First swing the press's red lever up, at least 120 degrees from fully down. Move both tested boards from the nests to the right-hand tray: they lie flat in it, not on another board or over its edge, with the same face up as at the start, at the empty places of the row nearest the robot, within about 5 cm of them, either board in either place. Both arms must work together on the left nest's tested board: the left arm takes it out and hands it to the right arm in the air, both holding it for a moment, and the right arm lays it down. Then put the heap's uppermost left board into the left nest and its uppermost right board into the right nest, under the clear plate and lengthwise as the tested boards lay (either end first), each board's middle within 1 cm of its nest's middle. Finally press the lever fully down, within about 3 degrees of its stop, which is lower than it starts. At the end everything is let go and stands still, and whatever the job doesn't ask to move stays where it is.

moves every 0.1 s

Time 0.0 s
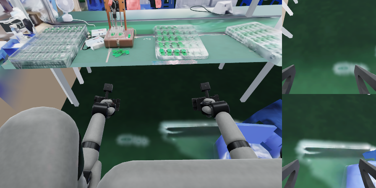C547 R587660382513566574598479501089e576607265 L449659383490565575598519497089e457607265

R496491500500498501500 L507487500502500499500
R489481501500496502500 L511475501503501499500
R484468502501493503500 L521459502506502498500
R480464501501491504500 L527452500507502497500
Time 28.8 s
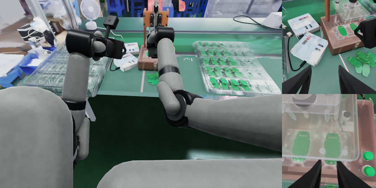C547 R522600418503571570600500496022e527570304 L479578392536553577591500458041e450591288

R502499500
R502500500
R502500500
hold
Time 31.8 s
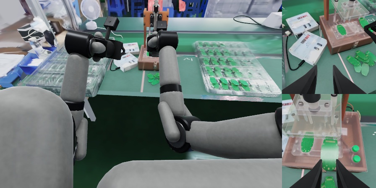C547 R524590408505559580600499494020e529585295 L479579392536553577591499458023e448591287

R543509465
R558517474
R570518480497501500500 Le493495500
R569517481497501500500e541519490 Le492495500
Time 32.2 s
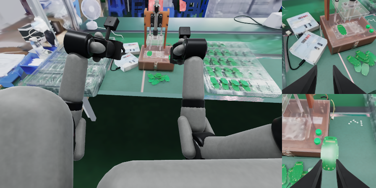C547 R547594398505561579600500494020e542596289 L479579392536553577591499458023e447590287

R565513482
R566511481
R568514480497500499500
R567515480497500499500
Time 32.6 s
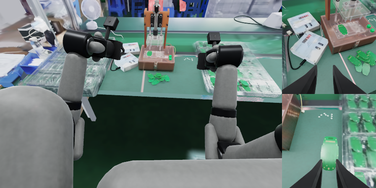C547 R575597392505561579600500493020e560601285 L479579392536553577591499458023e448590287

R565513480 L512504503499497500500
R565512479498501499500 L524509505498494501500
R563513475497501499500 L545514508496491500500
R561512472496501500500 L552516511496486500500
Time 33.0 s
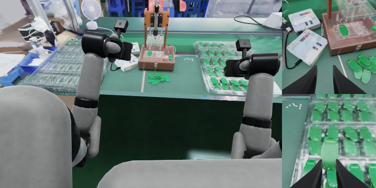C547 R598601384507563577600500492020e574602279 L485582395527555579595501467023e456592290

R559513466495503500500 L557517513496487499500
R556513462495504500500 L555516514496488499500
R546514464495503501500 L538519517495491500500
R538512467495503501500 L528516520496494499500
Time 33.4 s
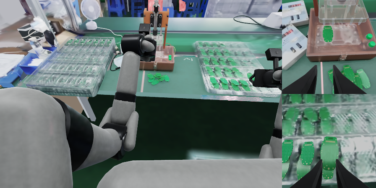C547 R624605369511567573599499486019e586602269 L506591402513562578599500484023e482591296

R526509476496502501500 L514512520498497500500e525488508
R519508483497501501500 L508506518499499500500e520489507
R507507491 L504500510
R503505495 L504500503
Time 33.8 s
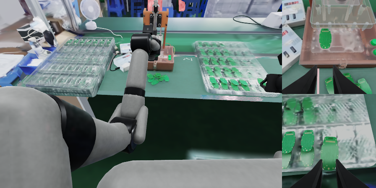C547 R631606364512569571599499484019e589601265 L508594407510563577599501487023e488588298

R498503498 L502499501
R498503499 L502499501
R498503499 L502499500
R498503498 L502498500
R499503499
R500502499
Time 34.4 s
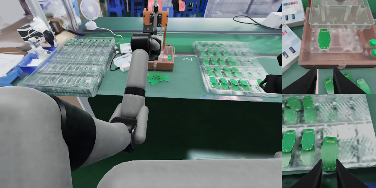C547 R631607363512570571599499484019e589602265 L509594407510563577599500487023e488587298

hold
hold
R502508506500498499500 L500502507498500500500
R503516511499496499500 L500504514496499500500
R503516510498497499500 L501504518495499501500
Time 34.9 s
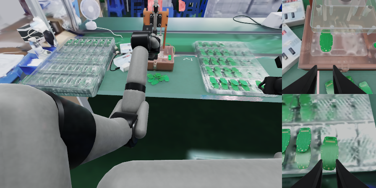C547 R632612365510571570599499487019e590601265 L508596411509566574599500488023e489584301

R500510509499497499500 L504502517496500501500
R501502506 L503499511e511485508
R500500504 L502499509498500500500e512487506
R499500503 L503501509497500499500
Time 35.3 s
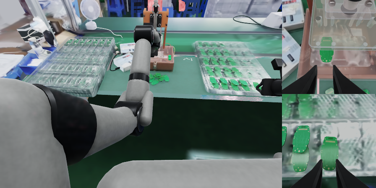C547 R632614366509571570599498489019e590601265 L509597416509569572599499488023e492578305

R499501504 L502505509496500500500
R499501503 L501499507
R499502503 L502499505
R500503503 L502503503
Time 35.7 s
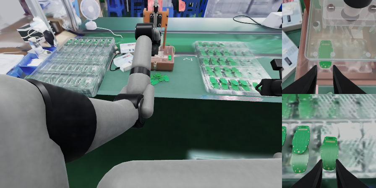C547 R632615367509571570599498489019e590601265 L509597418509571570599499488023e493573307

R500503503 L500507502
R499501502 L500506503
R498500502 L500504503
R498499502 L500504503
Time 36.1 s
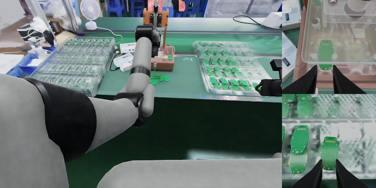C547 R633615367509571570599498489019e590601265 L509600420509571570599499488023e493573307

R498499502 L500502502
R499500502
hold
hold
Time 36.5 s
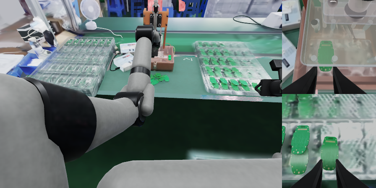C547 R632616367509571570599498489019e589601265 L509600420509571570599499488023e493572307

hold
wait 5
R500500500500500500514 L500502500
R500500500500500500512 L500504501
R500495500500500500507 L500506503
